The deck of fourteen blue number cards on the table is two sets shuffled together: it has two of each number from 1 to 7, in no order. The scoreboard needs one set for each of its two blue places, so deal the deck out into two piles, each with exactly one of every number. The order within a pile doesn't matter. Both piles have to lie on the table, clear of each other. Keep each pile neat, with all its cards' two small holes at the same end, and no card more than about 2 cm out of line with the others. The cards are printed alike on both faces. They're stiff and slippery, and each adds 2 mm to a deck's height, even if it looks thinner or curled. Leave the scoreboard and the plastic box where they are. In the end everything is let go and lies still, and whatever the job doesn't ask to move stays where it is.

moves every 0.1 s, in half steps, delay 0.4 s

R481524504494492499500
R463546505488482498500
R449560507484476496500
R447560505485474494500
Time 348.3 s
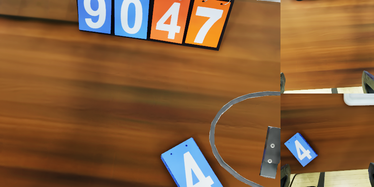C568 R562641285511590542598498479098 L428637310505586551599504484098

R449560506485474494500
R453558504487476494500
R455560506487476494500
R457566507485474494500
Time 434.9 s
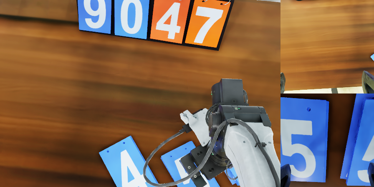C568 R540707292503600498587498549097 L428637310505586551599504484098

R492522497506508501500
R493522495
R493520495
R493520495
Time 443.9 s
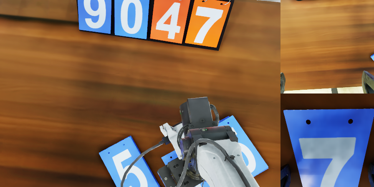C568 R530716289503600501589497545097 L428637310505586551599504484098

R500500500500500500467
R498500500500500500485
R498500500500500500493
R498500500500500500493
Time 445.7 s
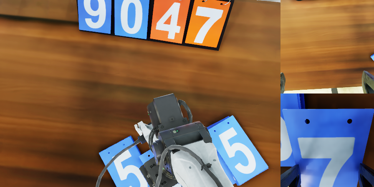C568 R516708288503600503587496549072 L428637310505586551599504484098

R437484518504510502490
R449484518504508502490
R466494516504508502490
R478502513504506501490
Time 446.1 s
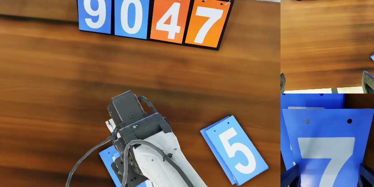C568 R503708289504600501587496549072 L428637310505586551599504484098

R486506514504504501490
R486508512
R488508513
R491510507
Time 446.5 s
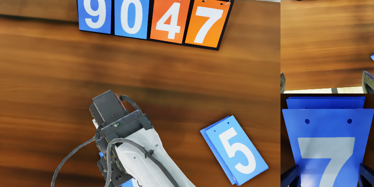C568 R498708290504600499588497547072 L428637310505586551599504484098

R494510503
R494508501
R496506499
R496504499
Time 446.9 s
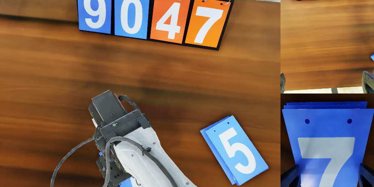C568 R497710291504600500588497546072 L428637310505586551599504484098

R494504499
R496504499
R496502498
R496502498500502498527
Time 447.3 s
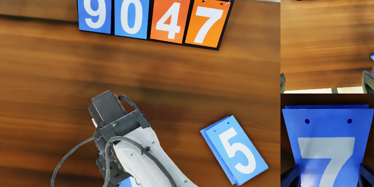C568 R497711291503600501589497546072 L428637310505586551599504484098

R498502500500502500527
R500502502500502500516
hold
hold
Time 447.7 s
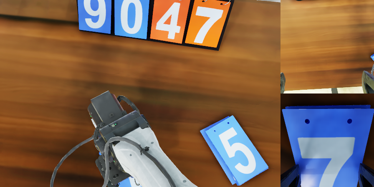C568 R496712291503600501589497546077 L428637310505586551599504484098

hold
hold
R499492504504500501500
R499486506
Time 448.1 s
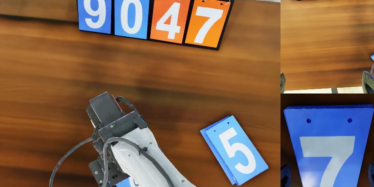C568 R496712291504600500589497545097 L428637310505586551599504484098

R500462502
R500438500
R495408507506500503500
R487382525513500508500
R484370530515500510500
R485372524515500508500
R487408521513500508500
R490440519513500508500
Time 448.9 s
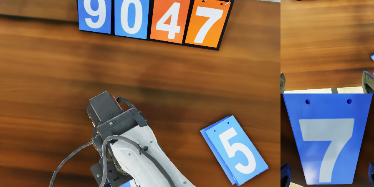C568 R497707288507600495589496545097 L428637310505586551599504484098

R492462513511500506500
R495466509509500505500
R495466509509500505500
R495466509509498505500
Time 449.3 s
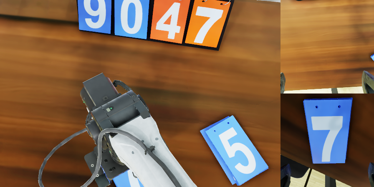C568 R496693290505600497589496545097 L428637310505586551599504484098

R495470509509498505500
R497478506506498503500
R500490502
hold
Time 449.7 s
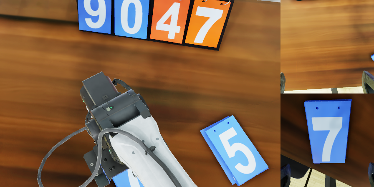C568 R496692291505600498589496545097 L428637310505586551599504484098

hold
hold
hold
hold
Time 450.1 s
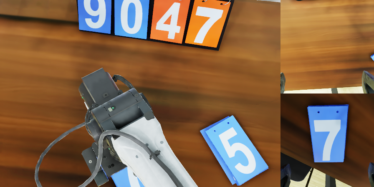C568 R495689292503600501589497545097 L428637310505586551599504484098

hold
hold
hold
hold
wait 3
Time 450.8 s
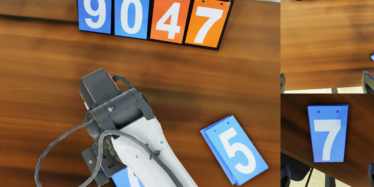C568 R495689292503600501589497546097 L428637310505586551599504484098

hold
hold
hold
hold
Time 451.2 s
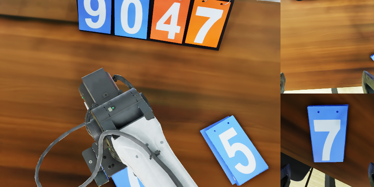C568 R496689292503600501589496546097 L428637310505586551599504484098

done
